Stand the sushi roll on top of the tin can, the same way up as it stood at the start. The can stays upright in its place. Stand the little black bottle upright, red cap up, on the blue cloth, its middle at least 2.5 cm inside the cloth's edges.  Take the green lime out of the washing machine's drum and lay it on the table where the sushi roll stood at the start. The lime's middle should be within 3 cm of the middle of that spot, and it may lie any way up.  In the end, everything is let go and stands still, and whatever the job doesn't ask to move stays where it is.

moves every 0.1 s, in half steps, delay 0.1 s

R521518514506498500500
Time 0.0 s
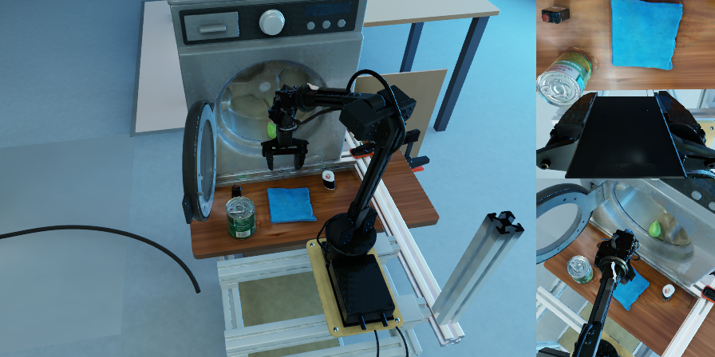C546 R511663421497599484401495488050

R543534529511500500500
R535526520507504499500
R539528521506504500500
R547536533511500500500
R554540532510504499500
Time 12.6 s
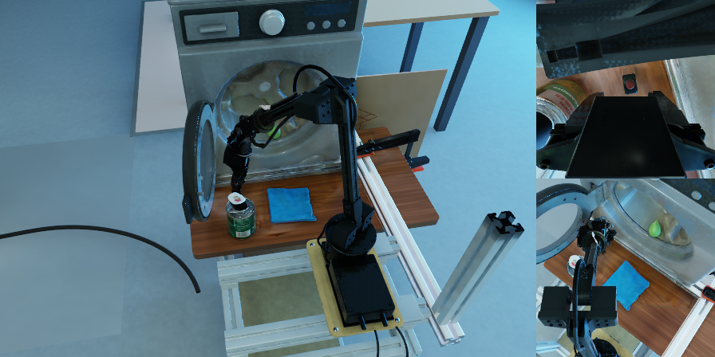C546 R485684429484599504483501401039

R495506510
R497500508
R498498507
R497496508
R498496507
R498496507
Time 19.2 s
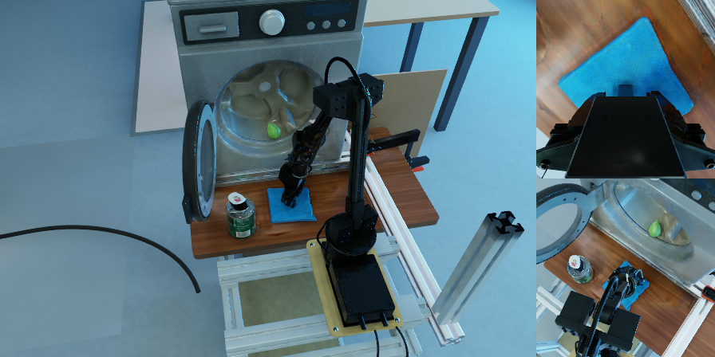C546 R516695425485599509450500414036

hold
hold
hold
hold
R503482500
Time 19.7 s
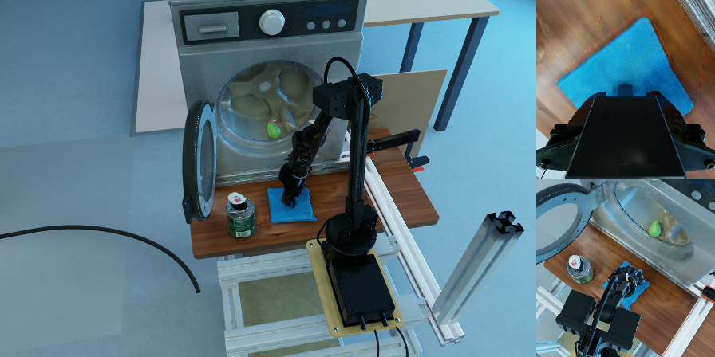C546 R516695425485599508450500413036

R504466496
R506440497
R506422503504498502500
R501422521514506506514
R497428535518514511514
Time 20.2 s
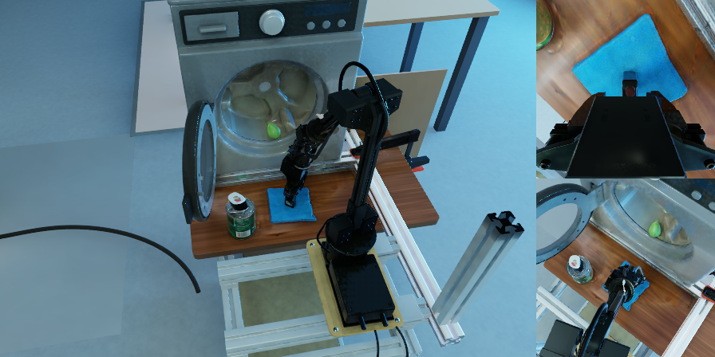C546 R517683425485598509449500414042

R490434551522520515508
R486438562525524518500
R485448566525522518500
R483456567523520516500
R487468553518516513500
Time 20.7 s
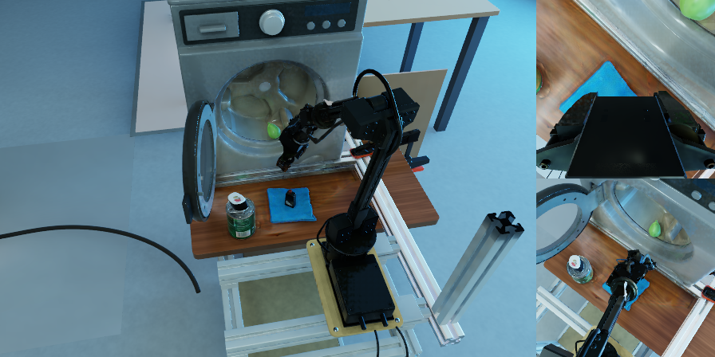C546 R513671439476592531436508424049

R488474552517514512500
R489478553515514510500
R491482549511512509500
R491486538510510507500
R495490532508508506500
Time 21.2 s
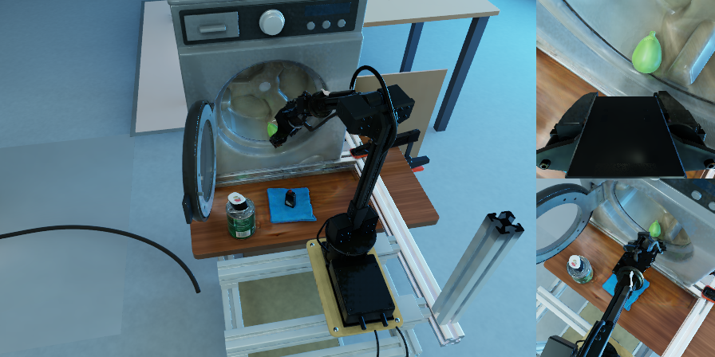C546 R510665450471585545428512432049

R498492527507504505500
R498492524506504503500
R499494520504504502500
R498492518506504503500
R498492518504504504500
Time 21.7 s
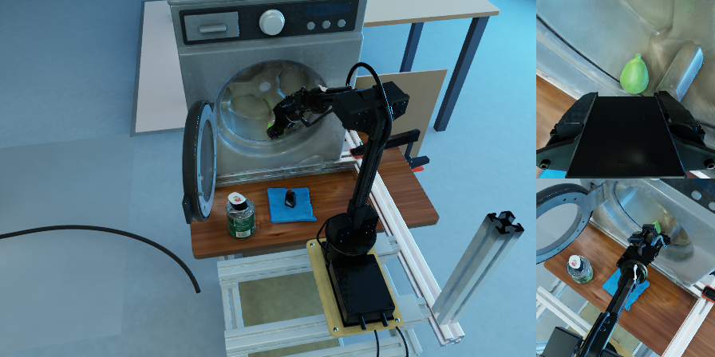C546 R509664455470582549426513434049

R498494518503504503500
R499494517504504502500
R501494510
R501496504
R501498504
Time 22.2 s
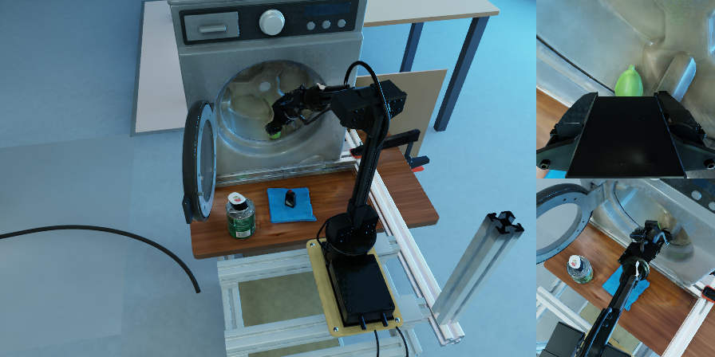C546 R508663457469580551425512435049

R501498504
R501496504
R501498501
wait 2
R493514510
R484532518500498500500
R481540521
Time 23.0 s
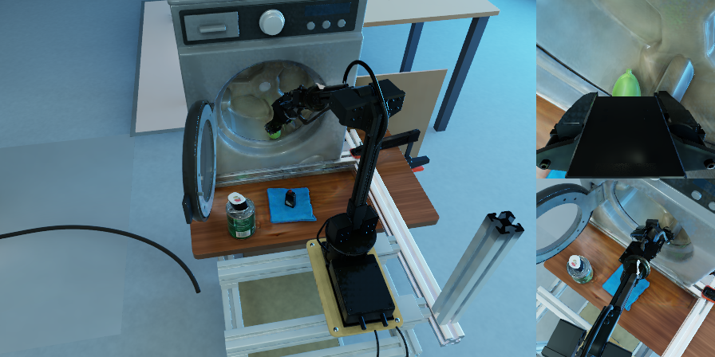C546 R507665460470580552424513437049

R482540519
R488528517
R494526517
R505520517502502496460
R511516517502502496460
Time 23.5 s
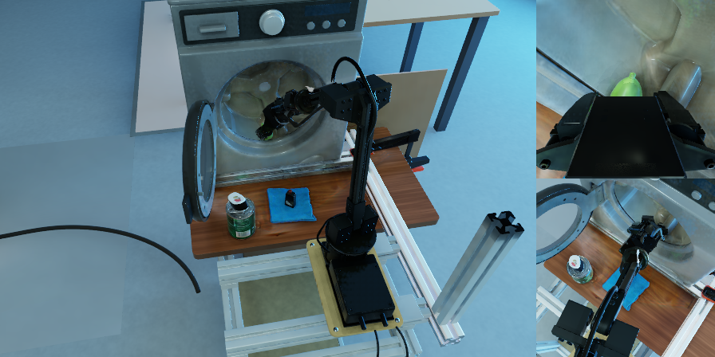C546 R502669461467580551426511434034

R512514513500502497466
R513514505499502499486
R507508502
R504502502
hold
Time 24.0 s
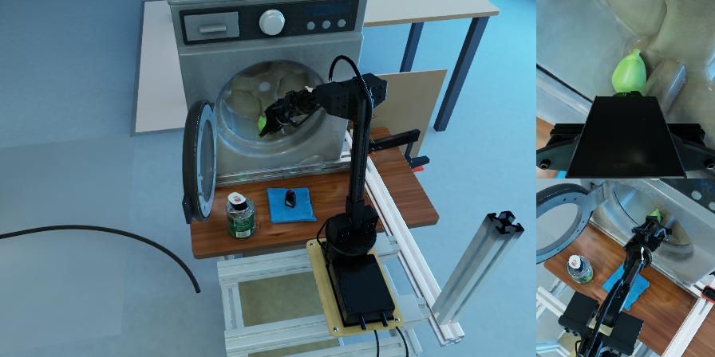C546 R503672463468580551425512435000

R504492496
R505482493
R513468482499500499500
R525462468497502497500
R515470475
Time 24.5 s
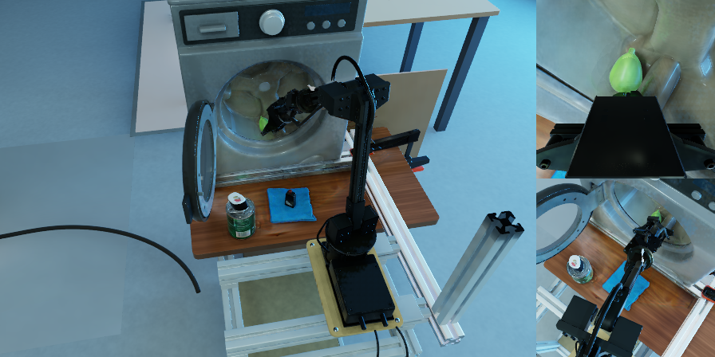C546 R507668462471580552424513437000

R501486486
R497496491
R496498493
R495498491
R496496493
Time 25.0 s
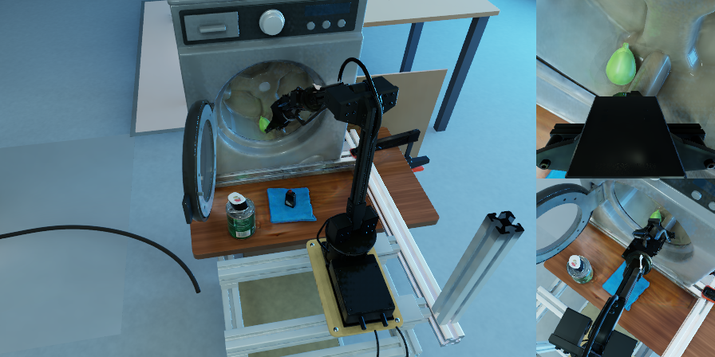C546 R508667461471580552423513437000

R497498494
R496498496
hold
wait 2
R494496508498508510540
R488494514498514518540
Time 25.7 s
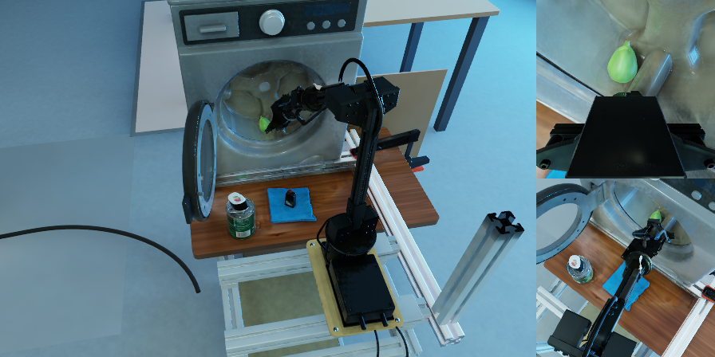C546 R507666460470580552423511438011

R487494515499514517538
R492496512501508507519
R491494514501508510507
R488494514501510513500
R488496517501510513500
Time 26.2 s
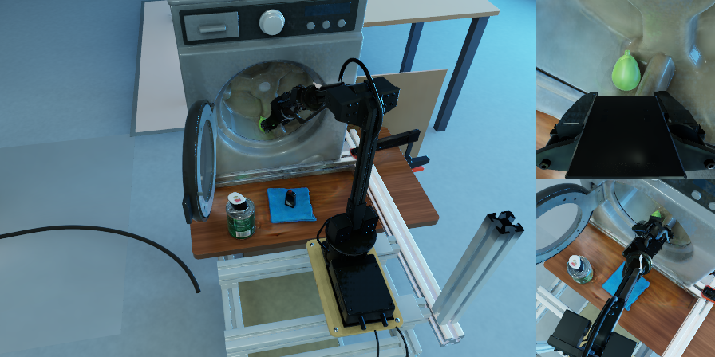C546 R505665461466578552417501445049

R488498517501510513500
R491498517503508509500
R495500513503504503500
R498500510
R498500507
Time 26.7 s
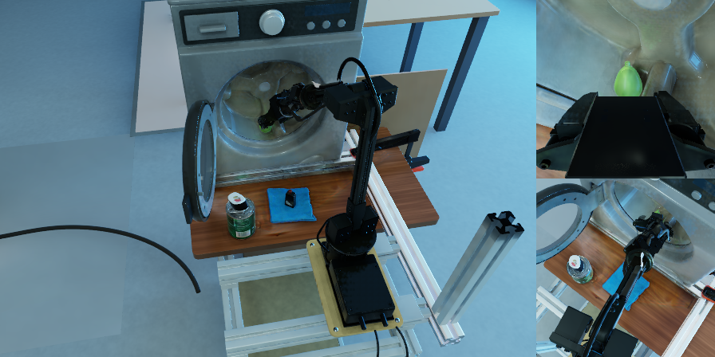C546 R504664463464576554414495449049

R498500507
R498500507
R498500507
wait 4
R493500493505508506493
R488500487512514510493
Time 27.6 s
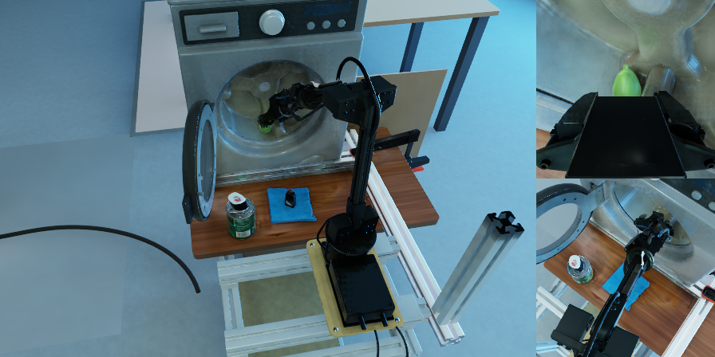C546 R504663465465573559412495453047

R478506479515518510500
R475512479517522512500
R474512481518524511500
R475516479517526509500
R478520482515526505500
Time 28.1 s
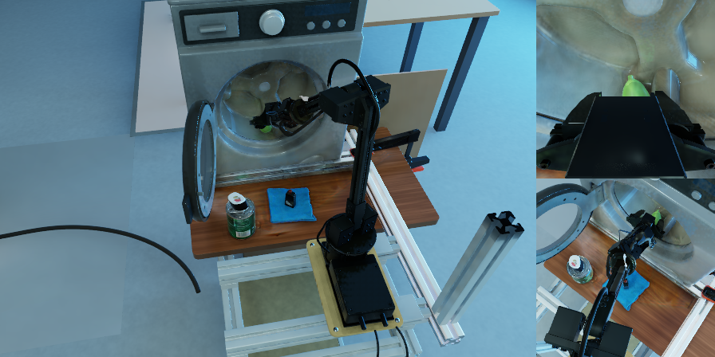C546 R499663463473556579404491474043

R482526484511526503500
R488522487506514500500
R492518491507514499500
R499516499511524500500
R496518496508518500500
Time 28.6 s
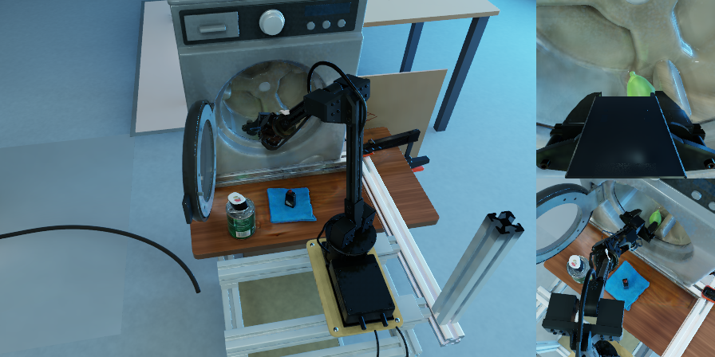C546 R498667462491546588401490495043

R494516500508518500500
R498510507513524502500
R494508505510516502500
R493506498
R494502497
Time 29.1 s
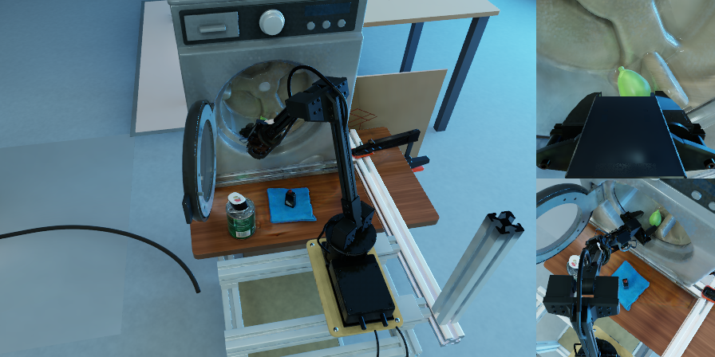C546 R498670463503540592401489508043

hold
hold
hold
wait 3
R501504510
R505510520
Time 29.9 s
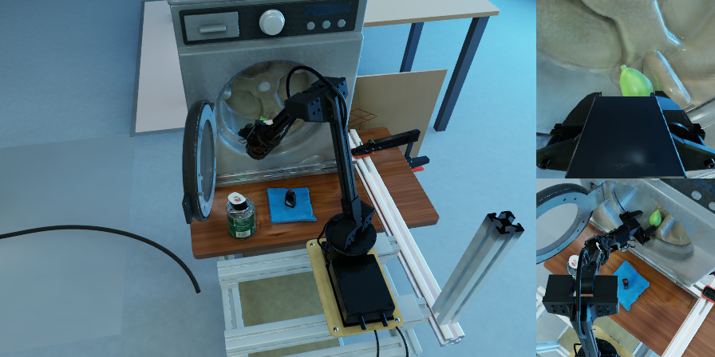C546 R497670463503539592401488509043

R505510523
R505506523497500497500
R503504521
R502504520
R502504511
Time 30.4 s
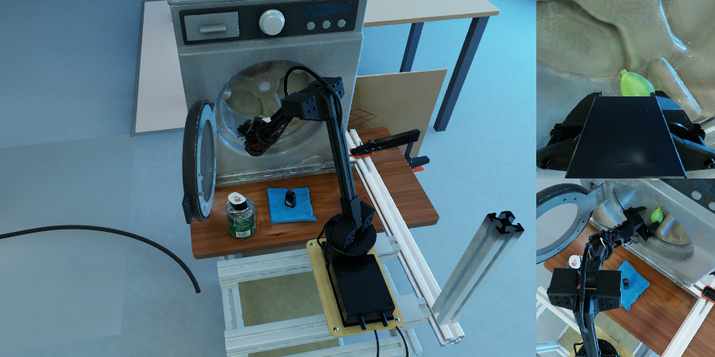C546 R497671468504539592401488510043

R502504511
R499504514
R501504513
R504504513
R502504514
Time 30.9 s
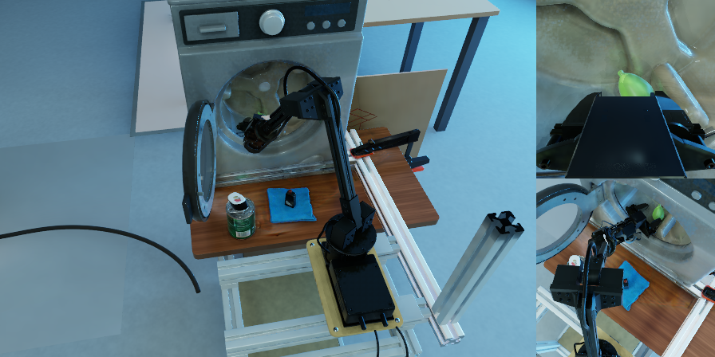C546 R496671470504539592401488510043

R502504511
R501504507
R501504504
R503504503
R503504503
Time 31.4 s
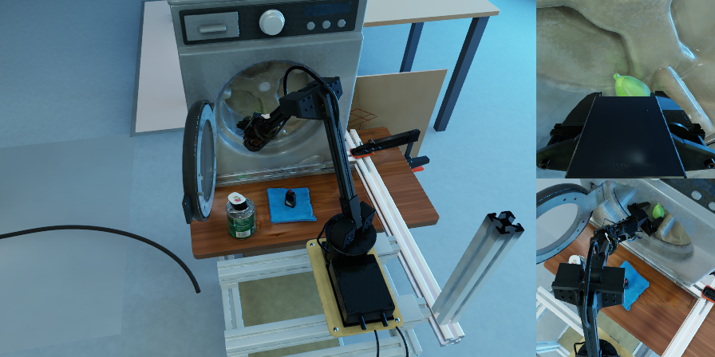C546 R496671471505539592401488510043

R503504503
R501502501
hold
hold
hold
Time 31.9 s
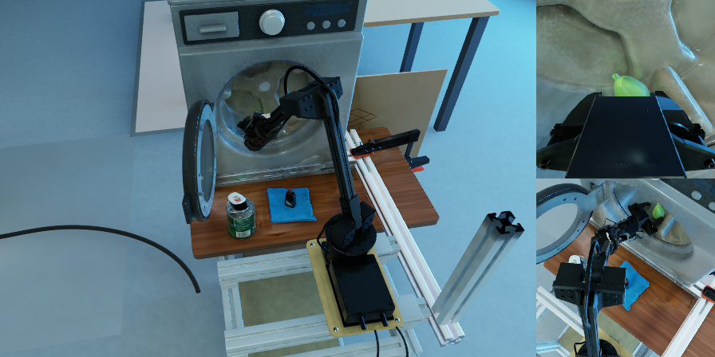C546 R497671472504539592401489510043

R500500506500510494500
R500498511500520489500
R498500513502520490500
R498498510503516492500
R490494507501508501500
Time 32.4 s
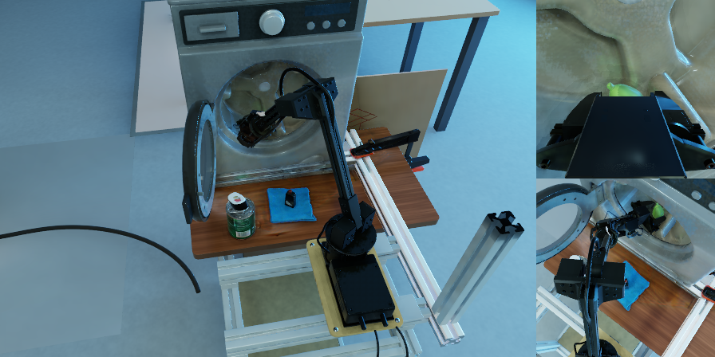C546 R498671474519539590403496522042

R484494506500502511500
R487494507500500508500
R494496511501500501500
R499500514503500497500
R504500516503500494500
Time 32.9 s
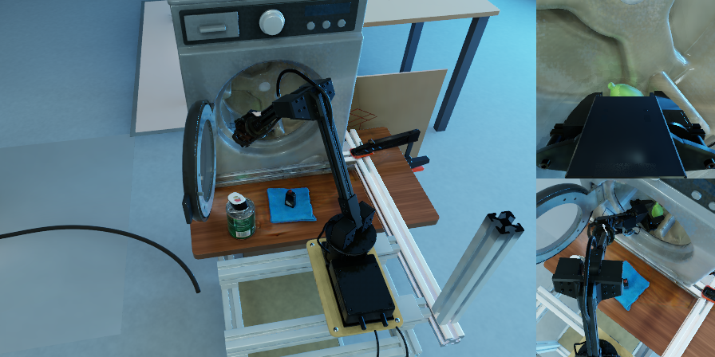C546 R497671474520540590403495524041

R502498517503500494500
R502498517
R501498516
R501498516
R501500516
R501498516
R501498516
R501498516
R501498516
R501498516
R501498516
R501498516
R501498516
R501498516
R501498516
R501498516
R501498516
R501498516
R501498516
R501498516
R501498516
R501498516
R501498516
R501498516
R501498516
R501498516
R501498516
R501498516
R501498516
R501498516
R501498516
R501498516
R501498516
R501498516
R501498516
R501498516
R501498516
R501498516
R501498516
R501498516
R501498516
R501498516503500497460
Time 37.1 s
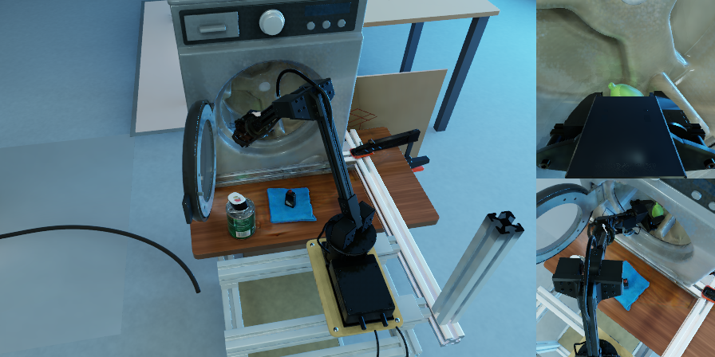C546 R497671474520539590403497524041

R501498516504500499460
R505498512503502500473
R505496512503502500473
R505498512501502501473
R506494495
R509492478
R529492481503502494490
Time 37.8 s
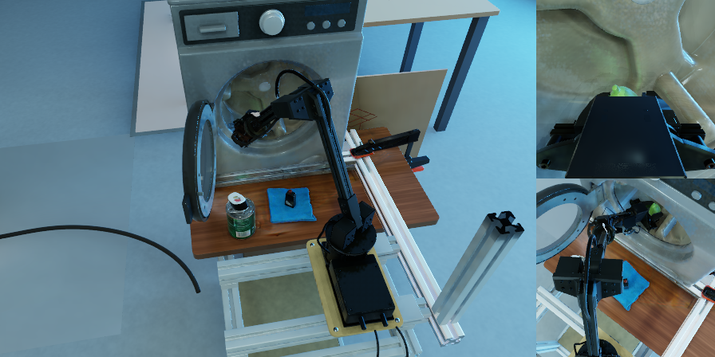C546 R496671474520539590403498522028

R544496486503502489490
R547492489505502485490
R546486490505504482490
R523480478500498489490
R510478469496492496490
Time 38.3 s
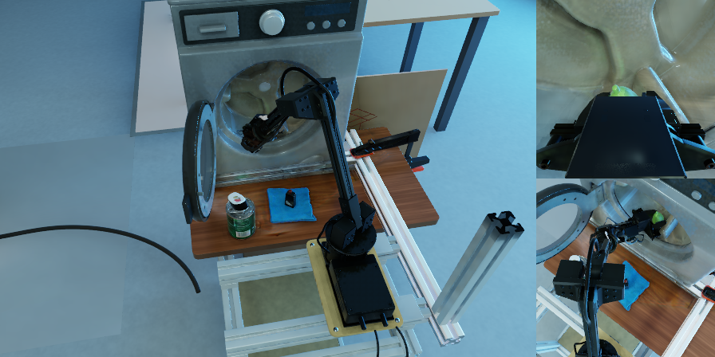C546 R503671470521536591402509519028

R504482475496492498490
R506476465490488501490
R509468451484482504490
R507470466491488505490
R505484487
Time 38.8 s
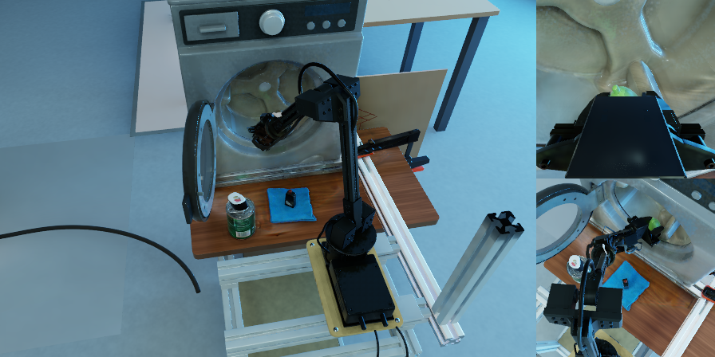C546 R505665463511543589401511507028

R502496496
R504498496
R503498494
R500498497
hold
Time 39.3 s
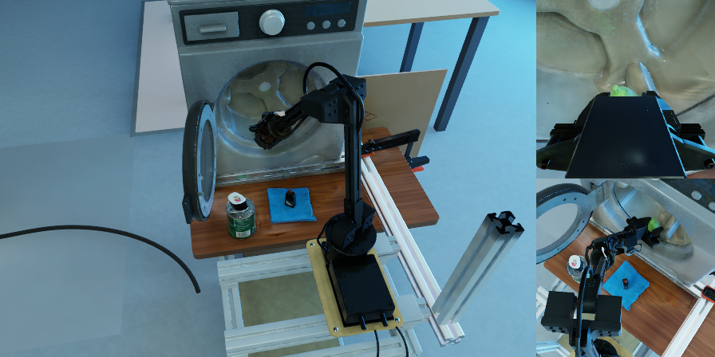C546 R506665463511544589401511507028

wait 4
R509496478503496503490
R516492458503492506490
R525492444503488506490
R528496439501486507490
R521500456498490504490
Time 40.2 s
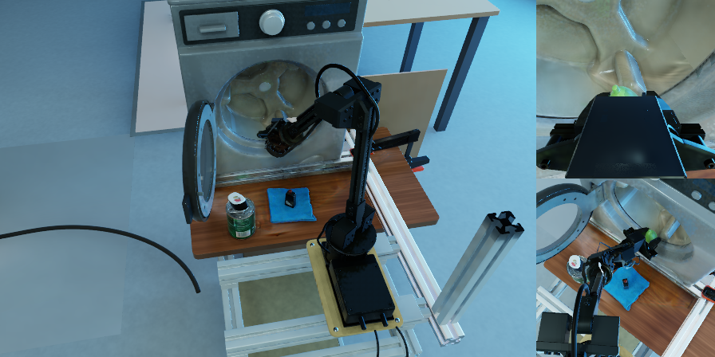C546 R512664452505544590400506503028

R527508464498492504490
R538518462497494506490
R542522463494496503490
R545530478492498500490
R552542485489500500490
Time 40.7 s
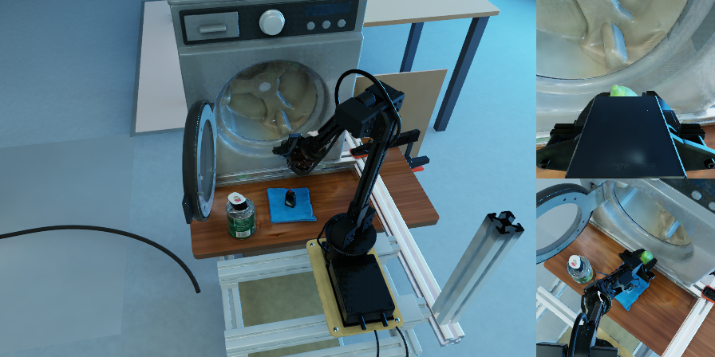C546 R519668444497547588400502495028

R551544488489504497490
R554548494486506497490
R555554501483506497490
R555552503485508495490
R553554508487508498490
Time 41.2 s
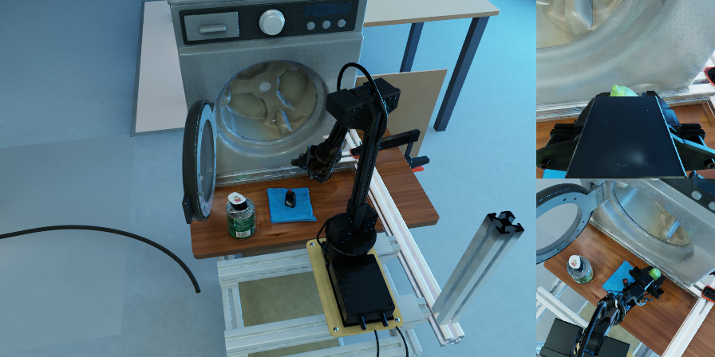C546 R530679443498556583400502496028

R552556512489508500490
R549552509489508500490
R538542511493506501490
R529534517497504503490
R525530515
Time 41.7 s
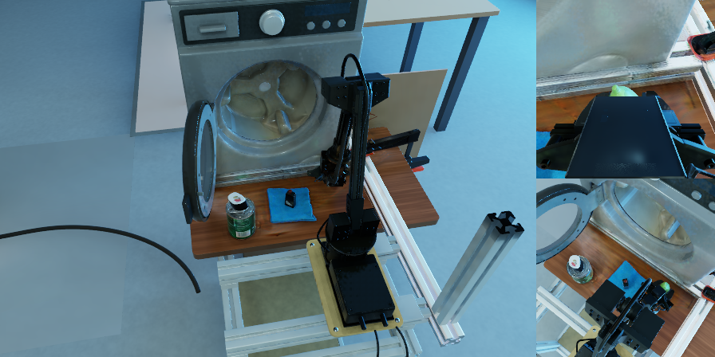C546 R540690444500563578400501499028

R521528514497504503490
R512516510
R504514507
R501516504
R500518506
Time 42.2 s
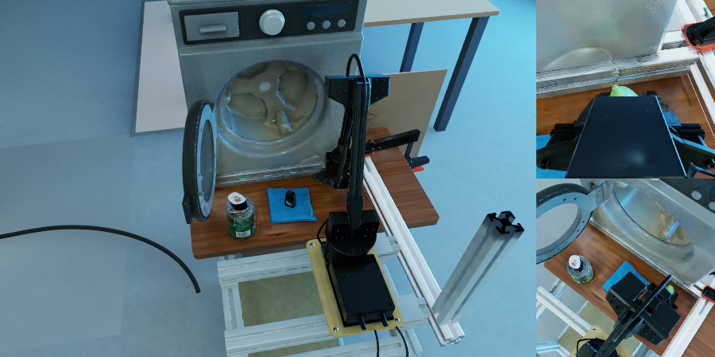C546 R542694445501564577400500501028

R500516506
R500514506
R498516504
R501512504
R500510506
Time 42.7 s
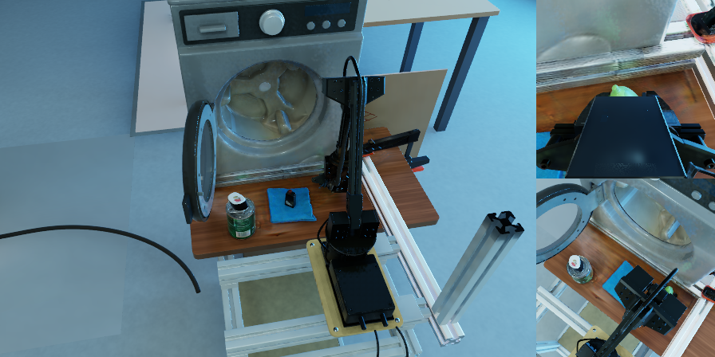C546 R542697445501565576400500501028

R500504506503500500523
R500502506503500500523
R500502506503500500518
R498502504
R498502504
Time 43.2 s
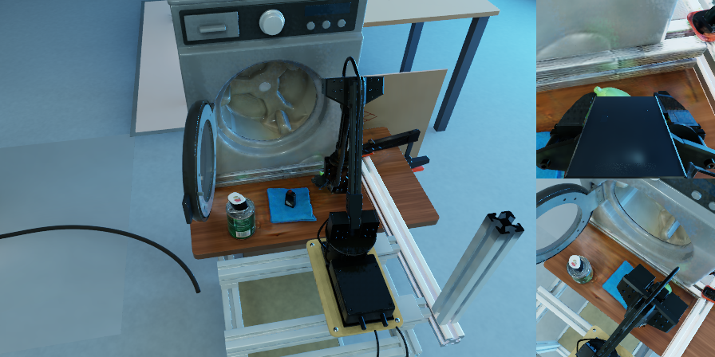C546 R542698445501564577400501500049

hold
hold
hold
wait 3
R499490484497500500500
R498480469
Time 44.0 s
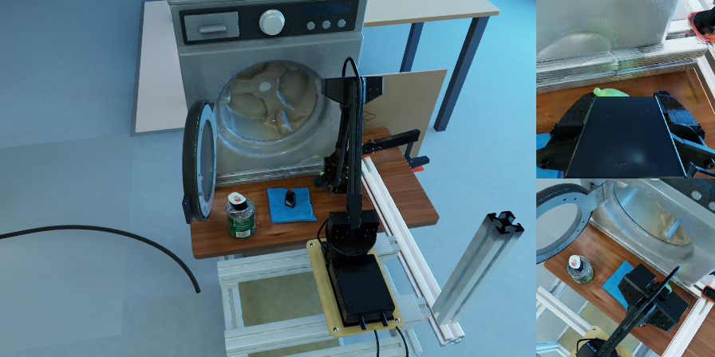C546 R542698446501564577400501500049

R498466453
R498452445
R496438463499498499500
R496430481496498496500
R496414501504498499500
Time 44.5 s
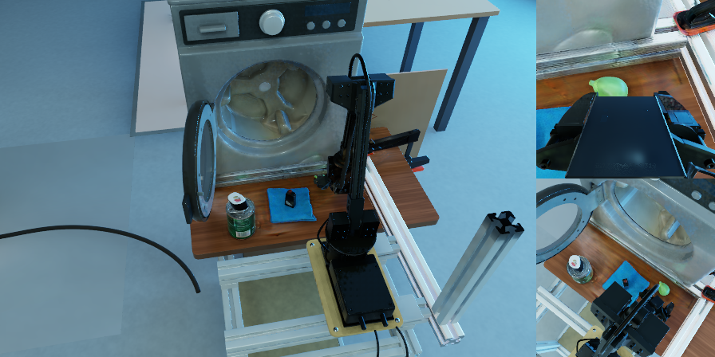C546 R543686437503566575400502502049

R493408507510498502500
R498416507510500502500
R498428504507498505500
R500456503506498503500
R501482501
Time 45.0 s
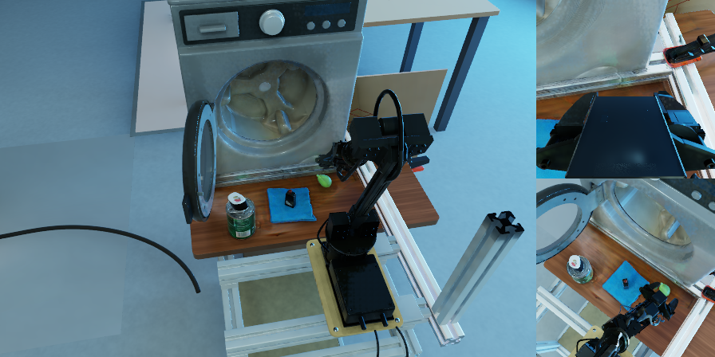C546 R542670437501564577400501500049

hold
hold
hold
hold
hold
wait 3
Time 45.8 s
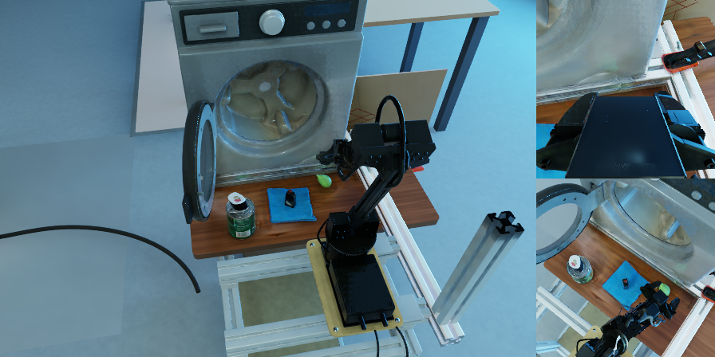C546 R542670437501564577400501500049

hold
hold
hold
hold
hold
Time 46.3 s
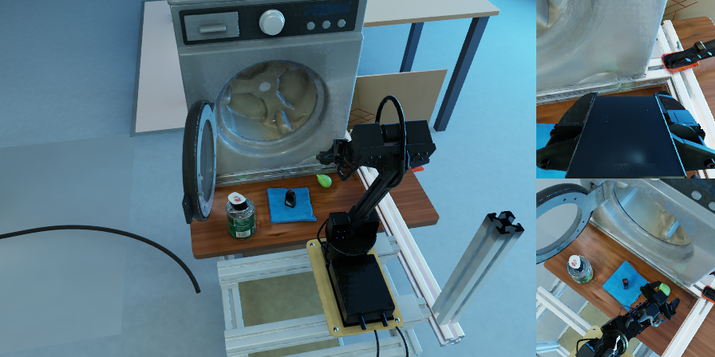C546 R542670437501564577400501500049

done
